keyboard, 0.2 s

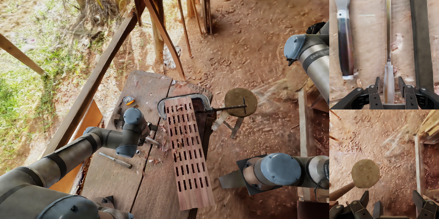R 593 706 551, 11 99 12, 95 -7 -29, 88. L -178 935 278, 0 100 -1, 45 1 89, 43. Camera 958, -7 90 44, 100 8 0

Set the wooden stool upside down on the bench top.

R> d5 f27 w5 k6 e8 j4 L> r35
